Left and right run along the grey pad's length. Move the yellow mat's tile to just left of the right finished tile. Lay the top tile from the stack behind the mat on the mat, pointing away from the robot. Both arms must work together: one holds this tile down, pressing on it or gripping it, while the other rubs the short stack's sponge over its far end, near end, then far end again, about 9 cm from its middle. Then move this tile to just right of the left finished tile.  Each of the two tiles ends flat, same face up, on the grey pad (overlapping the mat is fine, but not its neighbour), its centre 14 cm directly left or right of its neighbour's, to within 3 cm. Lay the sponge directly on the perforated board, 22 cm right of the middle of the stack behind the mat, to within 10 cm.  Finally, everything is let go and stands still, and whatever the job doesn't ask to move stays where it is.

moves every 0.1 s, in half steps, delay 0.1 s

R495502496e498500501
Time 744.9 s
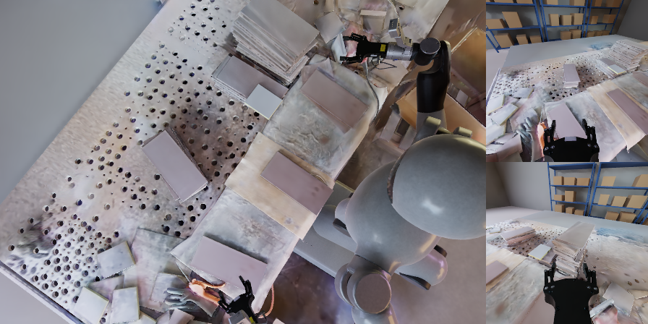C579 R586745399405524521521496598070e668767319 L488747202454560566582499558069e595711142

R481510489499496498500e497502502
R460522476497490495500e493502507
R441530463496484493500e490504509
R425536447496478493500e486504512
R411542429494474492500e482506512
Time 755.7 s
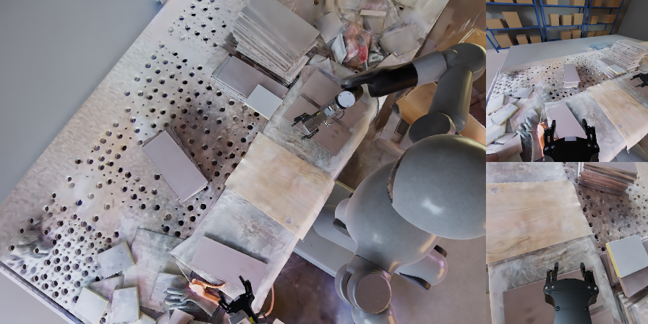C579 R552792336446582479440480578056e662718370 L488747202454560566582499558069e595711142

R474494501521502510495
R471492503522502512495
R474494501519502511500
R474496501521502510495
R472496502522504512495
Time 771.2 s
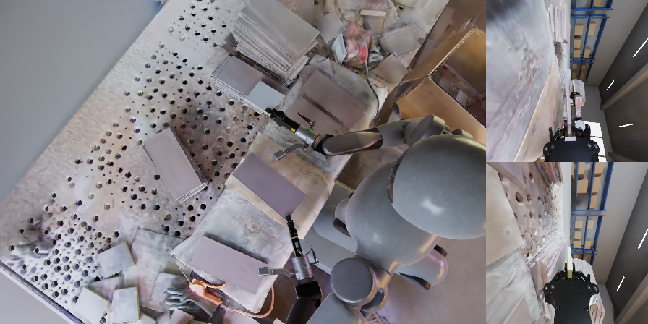C579 R520780354419514557489401508009e652769331 L539785255477512597489401510009e524714156

R500502478501478497491 L508520509499492498492
R500502476502474496491 L512526511499492496492
R502502477503476498491 L514524510499492496492e508538504
R500502478502478499491 L514522510498492497492e516536499
R499502477501476497491 L513524505498490497492
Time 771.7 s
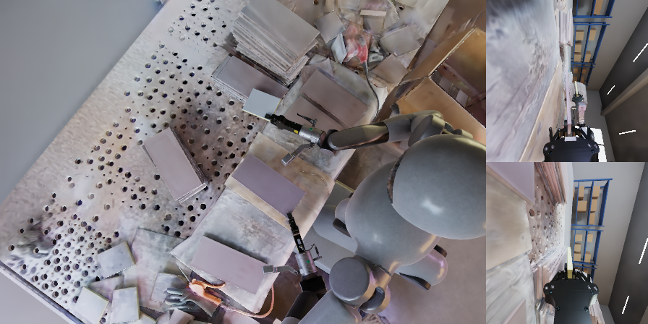C579 R520780347410516540485401506009e657765336 L541790257470513595487401510009e523721159

R499500474502474496491 L509518506489496498514
R500500476502474496491 L504508507480502499513
R500500483502480499491 L497502502481502501510e513472477
R499498484502480499491 L495502503481500501526e516476477
R498502475502474496491 L498506501478500500524
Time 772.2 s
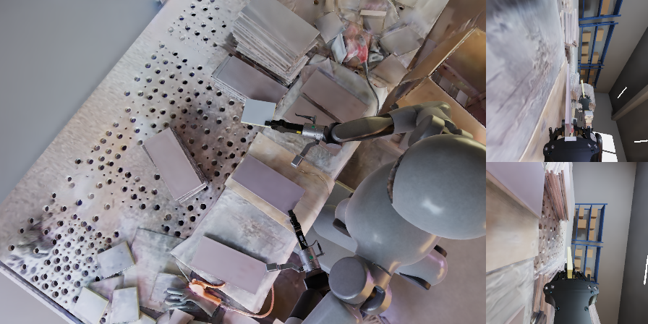C579 R519781340404518520482402502009e661760343 L542793258469525592487403522025e525721158

R498500479503476498491 L498502501481500501516
R499500481503476498491 L495502503486500500527
R498504479501474497491 L496504505488500501524
R498504482502478499491 L498504504490502499516
R497504485503480498491 L503502491
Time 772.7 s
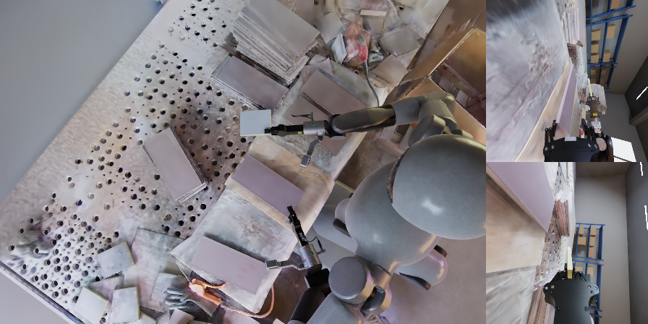C579 R519782332402520497480402497009e661755349 L542794259470538587487407536067e526717155

R498506479502478496491 L506500477
R498504487502482499491 L509502474
R498504489502484499491 L509502474
R498506487501484497491 L509502474
R497506485501484497491 L497502485494510506495
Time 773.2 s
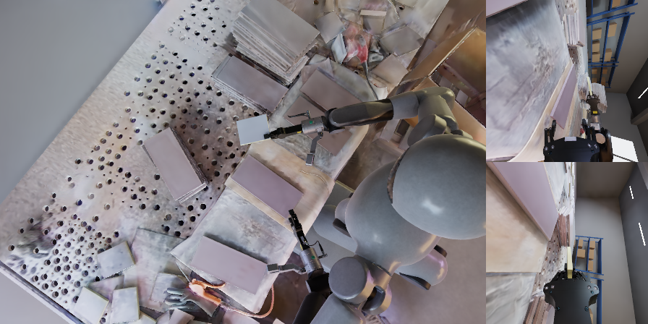C579 R519782327404522480479402493009e659753352 L543793255470538587488408536068e528713153

R499508484501482497491 L486500497492522513495
R499508484502482499491 L472498505491524518491
R497506488502484499491 L469498504492522520493
R498506487502484499491 L472498505492522517490
R498506487502484499491 L472500505491522516493
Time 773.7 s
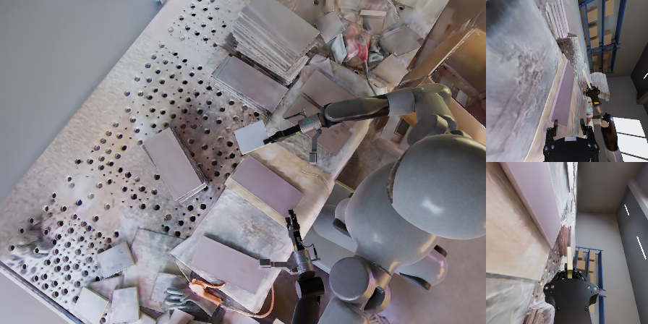C579 R519784322409524465479403489009e656752355 L541792256483541590506410542058e531706150

R498506487501484497491 L470498506492522517491
R495506486501486497491 L471498507492524517494
R495506486502486499491 L471500507492524517491
R497506485502484499491 L470500508492524520493
R495506486499484498491 L471502510491524518491
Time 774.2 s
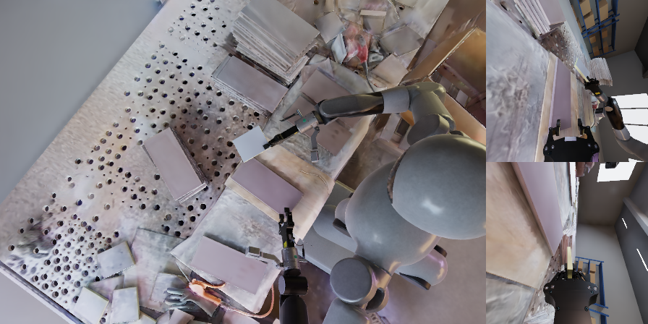C579 R519786317416526452479403485009e652752356 L536791258497545589529415544044e533702148

R495504486499486498491 L472502512492522517494
R495504486500486500491 L473502513492522517493
R497506485502484499491 L477504513492524517495
R497506488502486499491 L477504516492524517493
R497504488502486499491 L477506516492524517495
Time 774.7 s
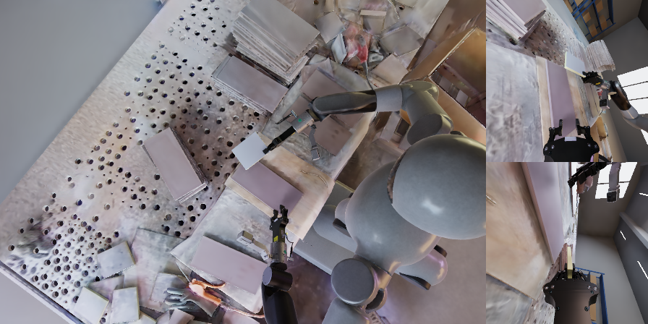C579 R519787313424527441480404482009e646753357 L531791261510551585550424540033e532702149

R497506488499486498491 L478506517494524516494
R494504487499486498491 L478508517494522516500
R495504489500488500491 L479508519494522516495
R495502489500490500491 L482508519494522516500
R498504489501490497491 L482508519494522516495
